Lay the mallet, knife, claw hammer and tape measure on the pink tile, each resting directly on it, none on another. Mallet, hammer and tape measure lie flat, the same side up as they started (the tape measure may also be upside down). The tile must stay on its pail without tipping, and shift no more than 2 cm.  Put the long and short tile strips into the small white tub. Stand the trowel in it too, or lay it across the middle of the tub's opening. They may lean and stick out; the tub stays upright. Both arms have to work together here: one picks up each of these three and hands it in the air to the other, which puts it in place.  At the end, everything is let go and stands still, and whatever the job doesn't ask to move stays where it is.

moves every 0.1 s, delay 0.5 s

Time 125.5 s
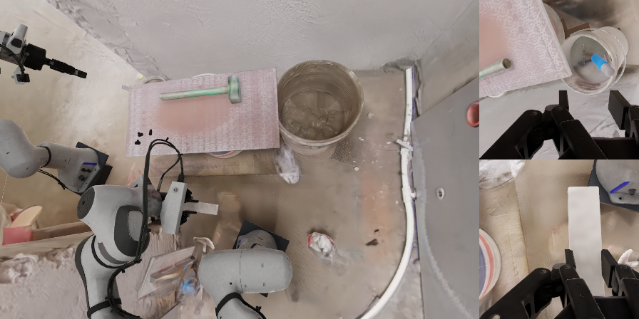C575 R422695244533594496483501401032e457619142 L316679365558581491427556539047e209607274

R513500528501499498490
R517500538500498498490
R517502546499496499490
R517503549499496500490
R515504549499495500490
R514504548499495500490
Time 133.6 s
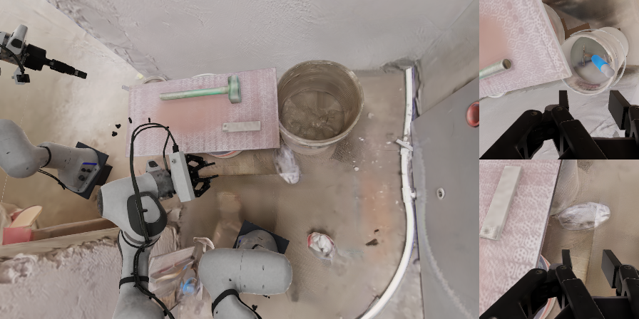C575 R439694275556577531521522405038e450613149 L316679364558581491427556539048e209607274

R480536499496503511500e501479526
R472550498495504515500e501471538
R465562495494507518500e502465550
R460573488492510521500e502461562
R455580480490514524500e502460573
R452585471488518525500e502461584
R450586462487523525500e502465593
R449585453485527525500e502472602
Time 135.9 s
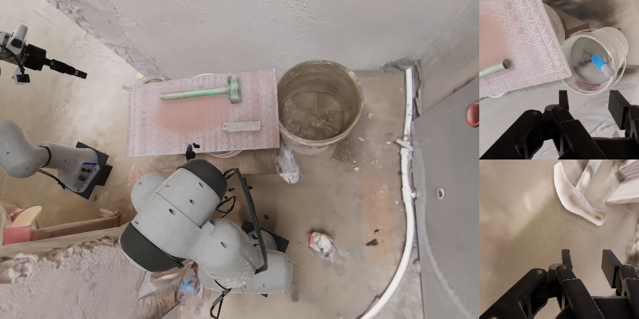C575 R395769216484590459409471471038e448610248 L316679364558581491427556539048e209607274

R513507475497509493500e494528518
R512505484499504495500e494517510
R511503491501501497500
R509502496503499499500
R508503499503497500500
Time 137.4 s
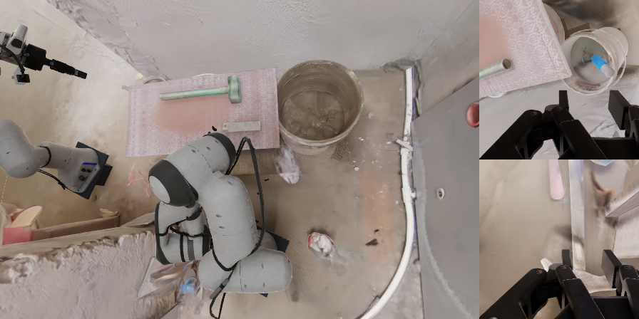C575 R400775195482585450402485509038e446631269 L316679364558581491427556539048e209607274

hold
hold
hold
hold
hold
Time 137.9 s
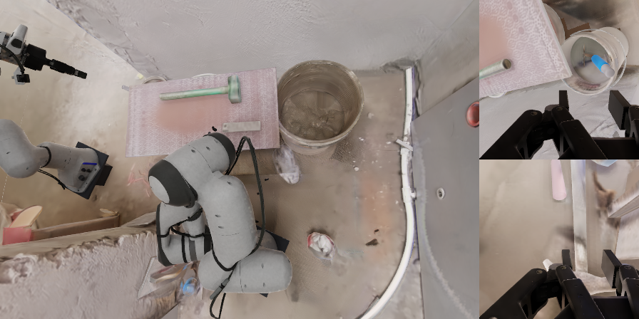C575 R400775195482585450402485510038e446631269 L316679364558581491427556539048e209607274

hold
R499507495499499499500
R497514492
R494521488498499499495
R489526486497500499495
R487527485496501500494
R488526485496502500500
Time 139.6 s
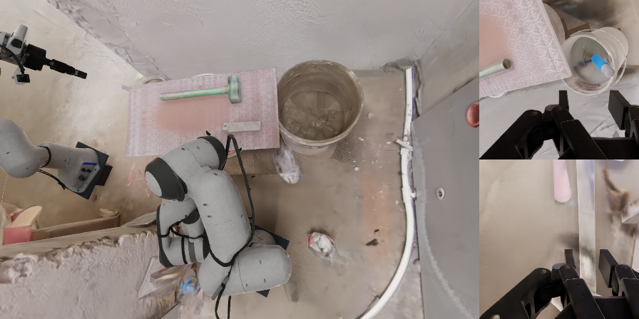C575 R399785190486585449401489508033e436645272 L316679364558581491427556539048e209607274

R498504498499500501482
R498504498499500501482
R498504498499500501482
R498504498
R498504498
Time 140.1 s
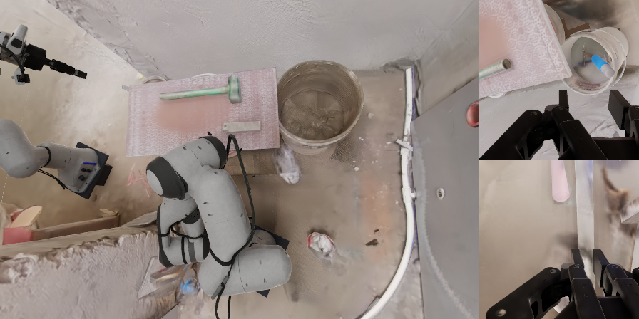C575 R398786190485585449401488508018e436646272 L316679364558581491427556539048e209607274

R498504498
R498504498
R498504498
R498504498
R498504498
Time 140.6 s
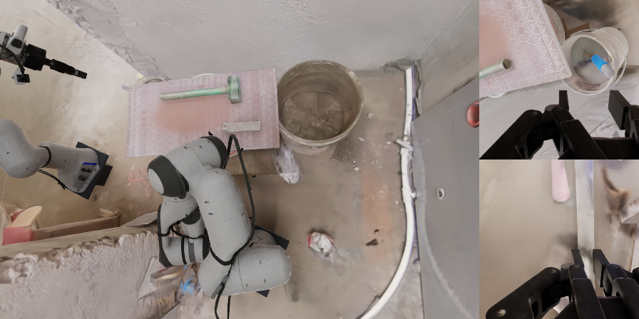C575 R398786190485585449401487508018e436646272 L316679364558581491427556539048e209607274

R498504498
R498490498
R498477498
R499464507499500499490
R500453517
R505452531500498497490
R511456543501497496490
R516463547502498494490
R517466548503498493490
R518468546502498492490
R516470543502498492490
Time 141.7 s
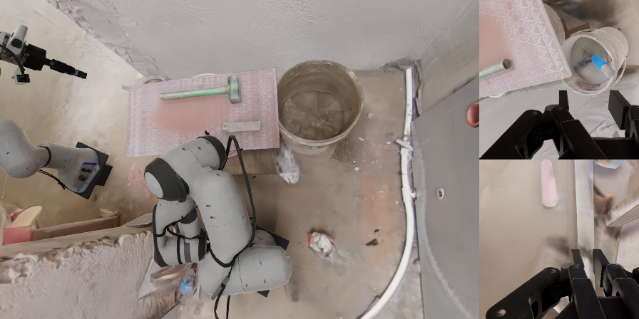C575 R395779192484584448401487509018e438636267 L316679364558581491427556539048e209607274

R514469543502499493490
R511467543501500493490
R509466540501501494490
R510459544500504494490
R511452547500506495490
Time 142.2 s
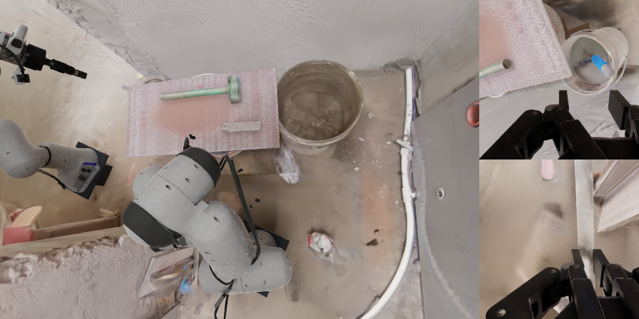C575 R397770209489585449401490506018e444611249 L316679364558581491427556539048e209607274

R513442550500509495490
R514435551501511496490
R515430549501513496490
R514427546501515497490
R513426544501516497490
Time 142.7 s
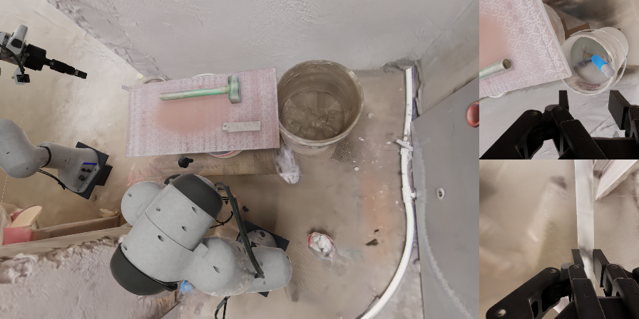C575 R398761225492586450400495508018e448600232 L316679364558581491427556539048e209607274

R511425542500516498490
R509426541500516499490
R509426541499516499490
R510427542499516499490
R510427542499516499490
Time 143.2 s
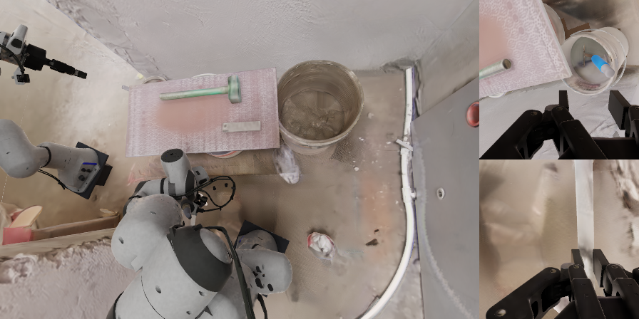C575 R403741245487588453403497522018e453594211 L316679364558581491427556539048e209607274

R508433537498514499490
R506439532498512499490
R504450523498510499490
R502458516497508499490
R501469507497505499490
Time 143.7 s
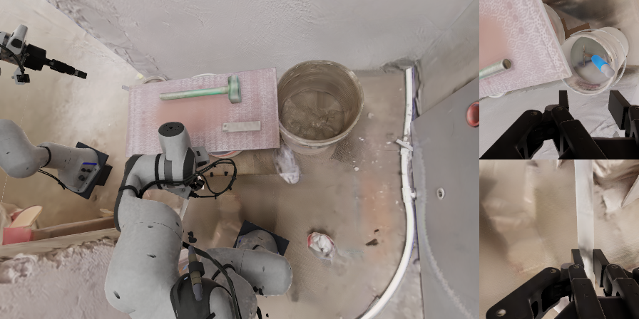C575 R406718263478589459409497541018e455593197 L316679364558581491427556539048e209607274

R500477500497503500490
R500482496497502500490
R500484495497501500490
R500485495
R500485495
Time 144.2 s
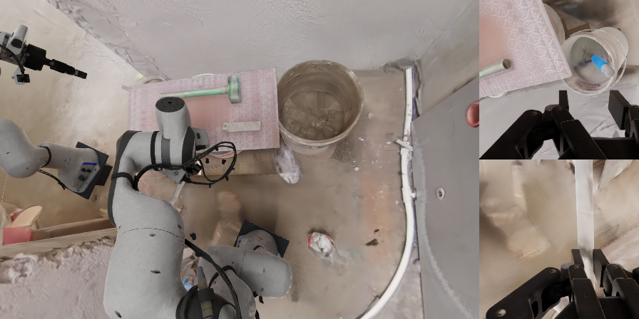C575 R408704274474589462414497552018e455593195 L316679364558581491427556539048e209607274

R500486496
R499490496
R498495497
R498499497
R498501498
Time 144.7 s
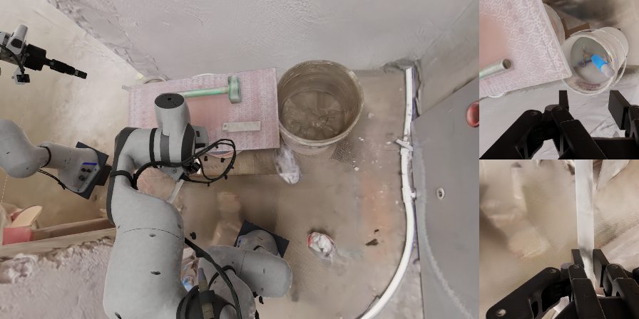C575 R408702274474589461415498552018e455593195 L316679364558581491427556539048e209607274

R498502499
R499502500
hold
hold
R498501500
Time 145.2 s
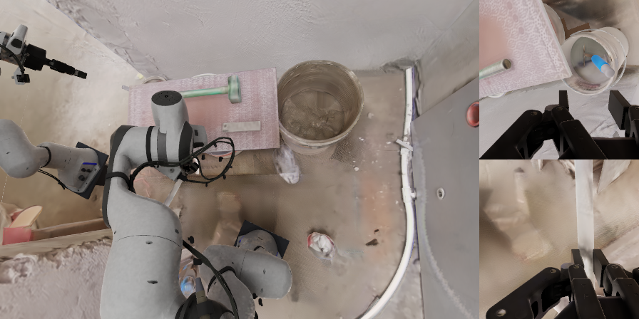C575 R409699273475588461415499552018e455593193 L316679364558581491427556539048e209607274

R498501500
R498501500
R498501500
hold
hold
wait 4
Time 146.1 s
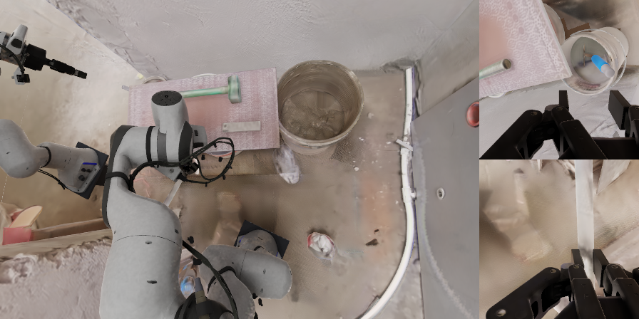C575 R408699273474588460415499553018e455593193 L316679364558581491427556539048e209607274

hold
R502499515500508500490
R503497529500515501490
R505496543500522501490
R505494552500526501490
R504493555499527501490
R503493556498528501490
R502493555498528501490
R502493555498528501490
R502493555499528501490
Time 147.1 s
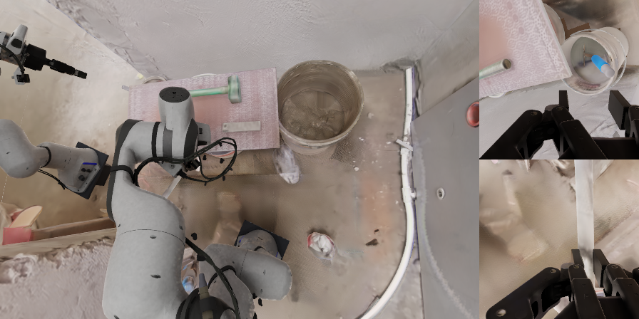C575 R410699281467588465425498566018e455593196 L316679364558581491427556539048e209607274

R502493555499528501490
R503493555499528502490
R503493555498527502490
R503493555498527502490
R503494556498528501490
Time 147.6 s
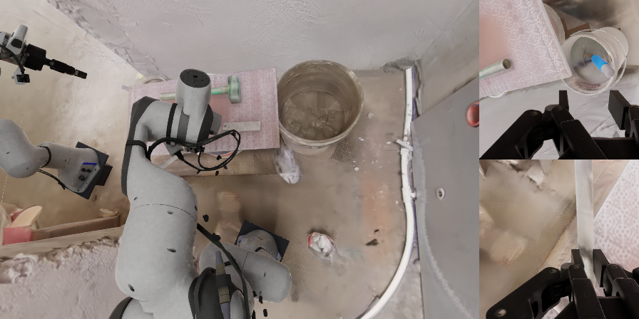C575 R412697299456587477452499588018e457593205 L316679364558581491427556539048e209607274

R501510545499522501490
R500526533500515501490
R498529520500509501490
R497528512499506501490
R497522507500504500490
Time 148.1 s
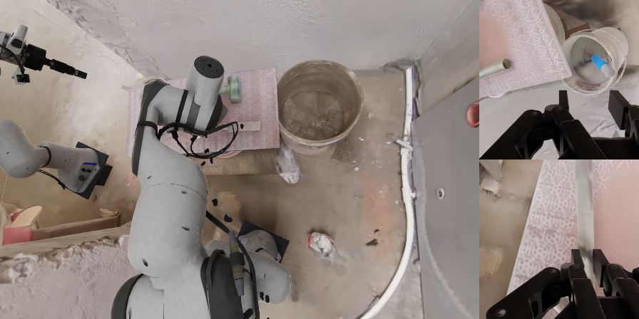C575 R414695317450586492484500599018e460593212 L316679364558581491427556539048e209607274

R497513505
R497507504
R497506503
R497506503
R498506503501501499522
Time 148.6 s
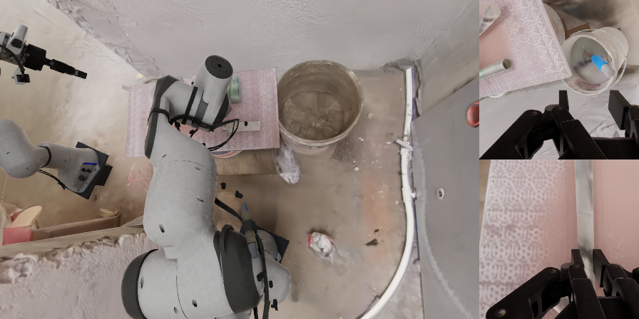C575 R415703325448585497496501600018e462594219 L316679364558581491427556539048e209607274

R498506503501501499522
R498506502501501499522
R498506500500501499513
R499506498
R500505497
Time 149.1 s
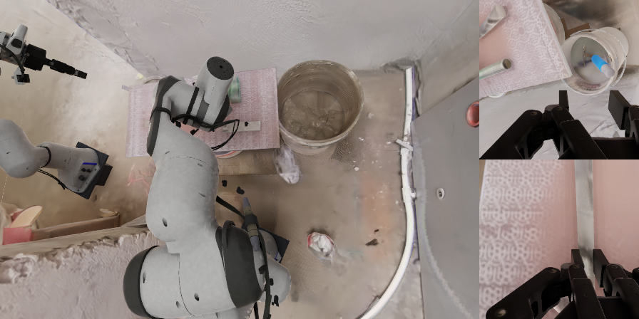C575 R415703325448585497497501600018e463594221 L316679364558581491427556539048e209607274

R501503497
R502502498
R502500499
hold
hold
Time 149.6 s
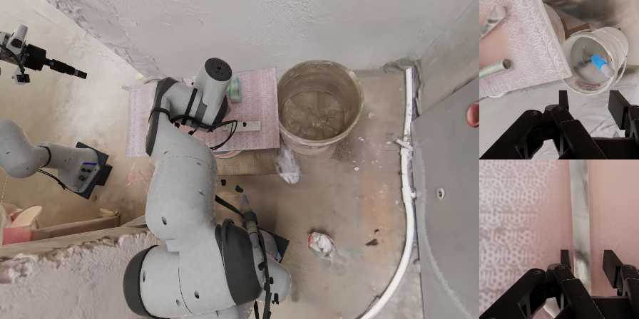C575 R414704326448585499498500600041e463594221 L316679364558581491427556539048e209607274

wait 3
R512482496501498499500
R522464492502496498500
R520464477505489496507
R514470463507482493507
R507482452509477491512
R504493445509475490507
R503497442509475490510
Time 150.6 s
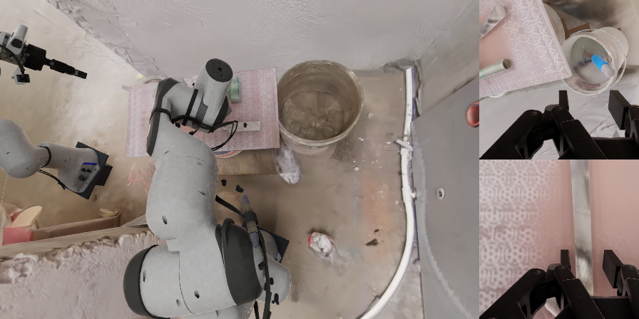C575 R416703326448586500499500600041e462594219 L316679364558581491427556539048e209607274

R504499442509475490505
R505498442510474489509
R506498443510474489505
R506497443510474489509
R506497444511475489505
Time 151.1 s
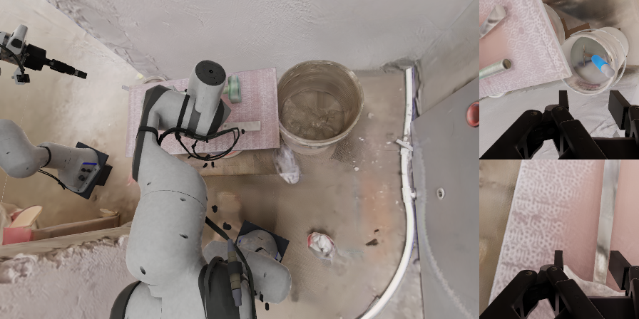C575 R417695314455589498476490597054e458593204 L316679364558581491427556539048e209607274

R506497444511475489510
R507497444511475489506
R508497445510475489509
R508497446510475489505
R508498449510476489510
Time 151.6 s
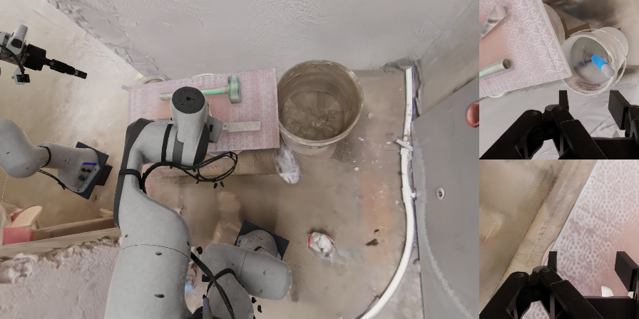C575 R416695297465594499448482584068e454595185 L316679364558581491427556539048e209607274

R508498455509478490506e508536440
R509498461508481491505
R510499473506487493500
R510500478504489494505
R509501480503490494505
